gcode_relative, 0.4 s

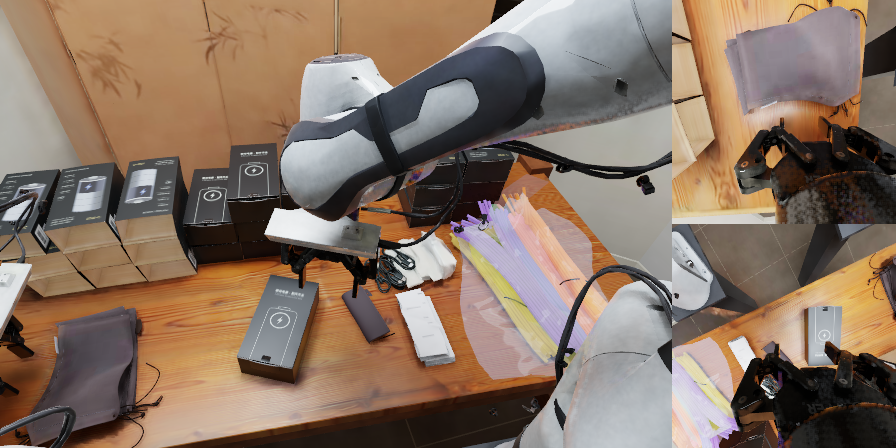R 284 -55 176, -19 8 -98, 38 93 0, 81. L 296 459 50, -1 -16 -99, -100 3 0, 63. Camera -117 6 720, 70 -12 -70, -17 -99 0

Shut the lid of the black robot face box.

T1 G91 G1 X0.0 Y0.0 Z0.0 A0.0 B0.0 C0.0 S79.9
T2 G91 G1 X-1.1 Y-3.1 Z75.6 A1.0 B0.0 C-5.6 S80.3
